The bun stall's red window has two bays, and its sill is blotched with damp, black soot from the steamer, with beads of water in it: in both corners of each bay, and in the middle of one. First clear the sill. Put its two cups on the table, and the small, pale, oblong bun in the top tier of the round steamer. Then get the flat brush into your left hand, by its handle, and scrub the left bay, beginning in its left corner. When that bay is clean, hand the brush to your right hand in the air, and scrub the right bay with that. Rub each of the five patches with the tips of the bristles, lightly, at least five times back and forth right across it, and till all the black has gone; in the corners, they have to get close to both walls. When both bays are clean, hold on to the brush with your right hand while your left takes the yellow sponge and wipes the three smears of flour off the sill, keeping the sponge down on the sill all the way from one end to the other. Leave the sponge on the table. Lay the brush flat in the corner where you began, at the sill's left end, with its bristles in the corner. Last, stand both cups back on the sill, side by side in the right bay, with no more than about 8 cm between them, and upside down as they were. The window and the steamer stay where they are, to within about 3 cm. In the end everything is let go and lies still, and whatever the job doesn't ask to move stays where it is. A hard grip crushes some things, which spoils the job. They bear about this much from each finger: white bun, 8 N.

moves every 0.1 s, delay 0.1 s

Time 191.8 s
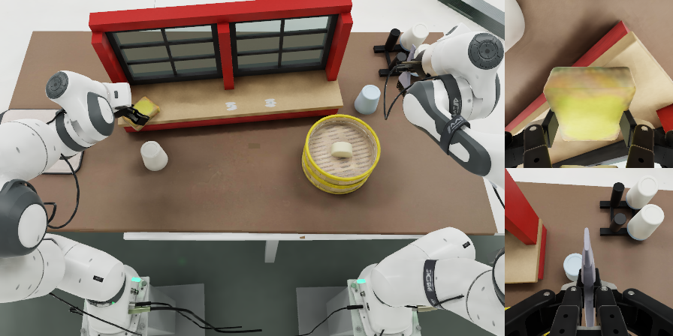C564 R607716431496581558600500507011e620651277 L412762422528590535575502434063e390648298

L562513506496510501490
L562513508496510501490
L562513508496509501490
L563513508496509501490
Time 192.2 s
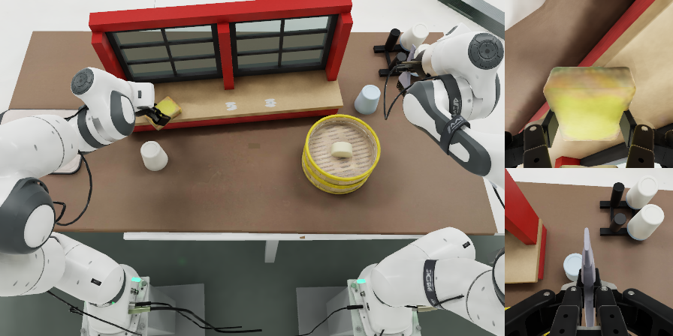C564 R607716431496581558600500507011e620651277 L430762423531590532568503426063e393648302

L563513508496508500490
L564513508496506500490
L564513508496505500490
L565513508495503501490
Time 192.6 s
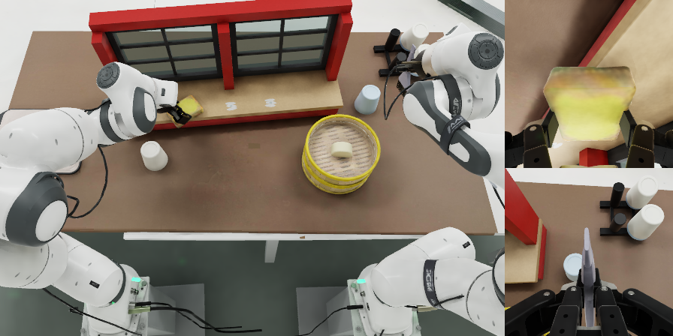C564 R607716431496581558600500507011e620651277 L447762424534589529560503420063e398648308

L564513509496502501490
L564513509496501501490
L562513510496500502490
L562513510497499502490
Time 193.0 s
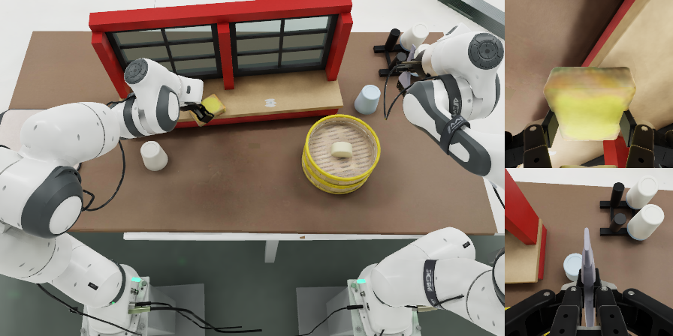C564 R607716431496581558600500507011e620651277 L465762426536589527558502418063e403650313

L562512511497499502490
L562512511497499502490
L562512511497499502490
L562512512497499502490
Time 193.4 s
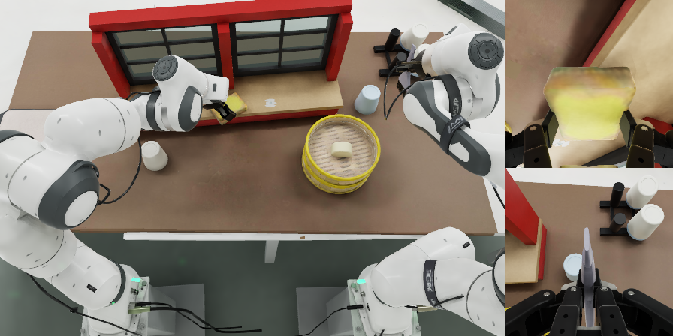C564 R607716431496581558600500507011e620651277 L482762427536590526557501418063e409652319

L562512512497499502490
L562512512497499502490
L562512512497498502490
L562512512497498502490
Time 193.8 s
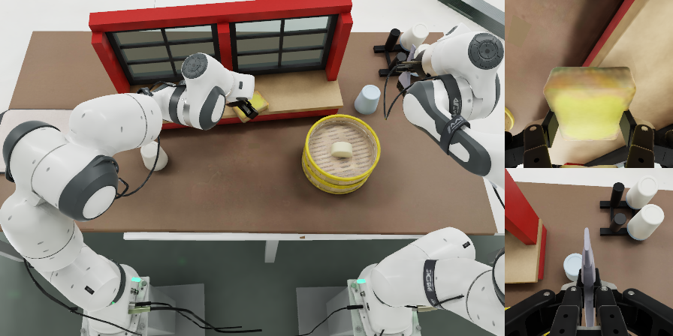C564 R607716431496581558600500507011e620651277 L499762429536590527557502418063e416656325

L562512512497498502490
L561512512497499502490
L561512512497499502490
L560512513497498502490
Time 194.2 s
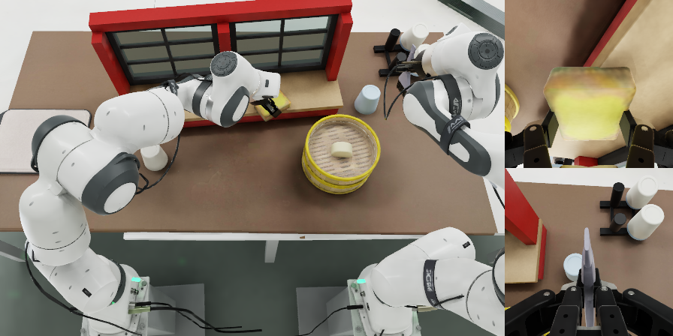C564 R607716431496581558600500507011e620651277 L517762430536589526557501418063e424661330

L561512514497498502490
L561512514497497502490
L561512515498497502490e540542522
L560512516498497503490
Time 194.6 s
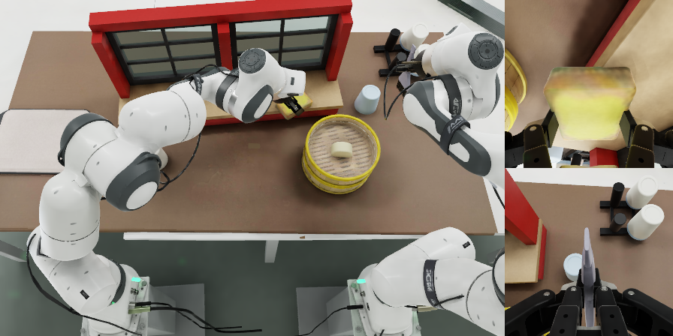C564 R607716431496581558600500507011e620651277 L534761431537590525556500417063e433669335

L559512517499497503490
L559512517499497503490
L559512518499497503490
L558512520499496503490
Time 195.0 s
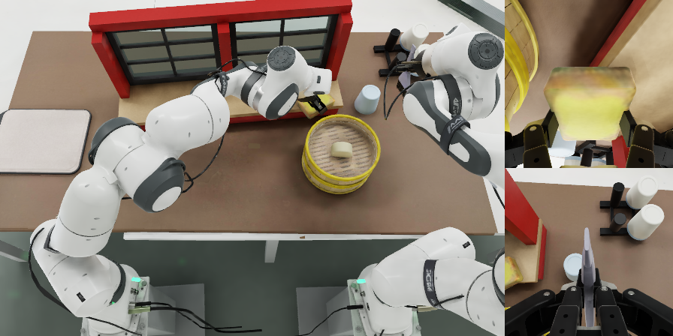C564 R607716431496581558600500507011e620651277 L552761432537590524555499417063e443679338

L540512519499496503490
L523512518500496502490
L507512515500496502490
L497512513499495503490
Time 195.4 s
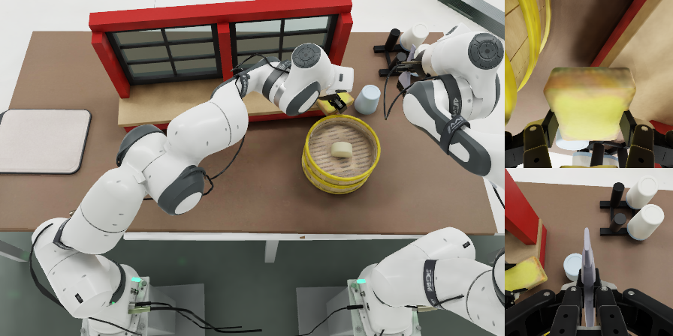C564 R607716431496581558600500507011e620651277 L566762434537590524555499416063e451692341

L494512511499495503490
L493512510499495503490
L492512510499495503490
L492512510499495503490
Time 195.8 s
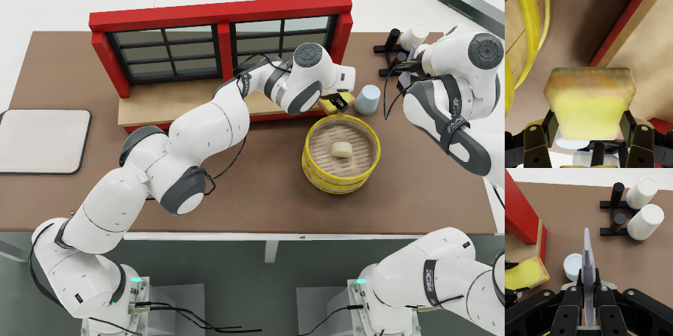C564 R607716431496581558600500507011e620651277 L566762434537590524554499416063e451693342

L492512510499495503490
L492512510499495503490
L492494510499495503490
L492476510499495503490
L483458502499499503490
L475443496500503502490
L460435483500509502490
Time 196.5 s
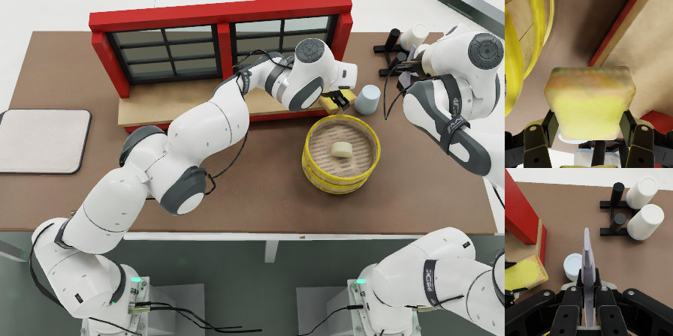C564 R607716431496581558600500507011e620651277 L567757434537590523554499416063e450692341

L445431471500514503490
L433445458498519503490
L426459448497521503490
L422487442497523503490
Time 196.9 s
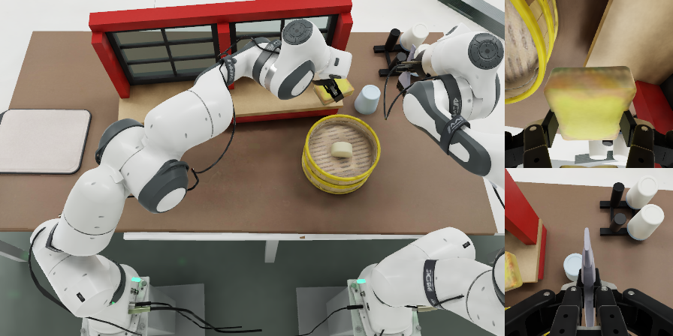C564 R607716431496581558600500507011e620651277 L558740429540589519539502408063e442678337

L422508439497524503490
L423526438498524502490
L424535438499524501490
L425538439501524501490
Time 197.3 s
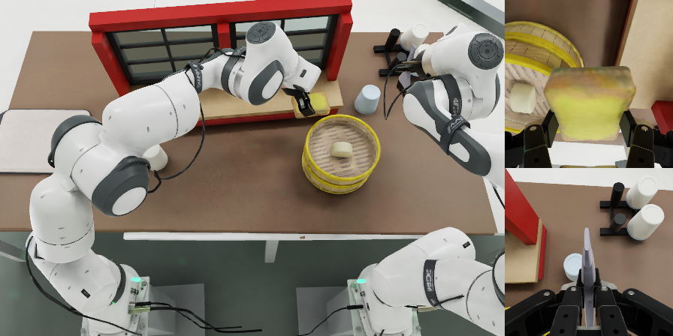C564 R607716431496581558600500507011e620651277 L539743415542590505513499401063e427663330

L425536439501524501490
L427534440501525501490
L428532440501525501490
L431532441502525500490
